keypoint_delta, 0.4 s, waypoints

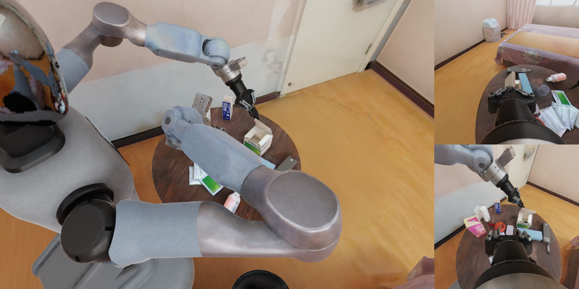R -3 690 574, 28 77 57, 90 -1 -43, 50. L 154 738 670, 54 71 -46, -66 1 -75, 0. Camera 870, -1 80 60, 100 1 0

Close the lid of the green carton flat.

R500499500496501502504501498 L477542471496501497496501497
